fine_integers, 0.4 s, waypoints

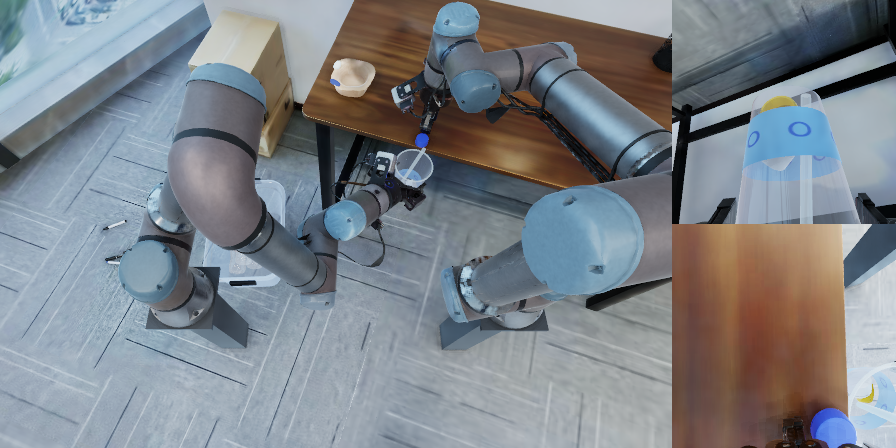R 379 -198 20, 0 0 -100, -94 35 0, 0. L 292 -165 -58, 67 -58 -47, 69 72 10, 82. Camera -265 17 834, 42 1 -91, 0 -100 -1
37865,-19818,2041,-17969,25758,-46,0,29181,-16489,-5828,8304,19091,-3719,8171

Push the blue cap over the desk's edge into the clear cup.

34556,-18636,1975,-17973,25787,-19,30,29201,-16461,-5847,8285,19101,-3700,8121
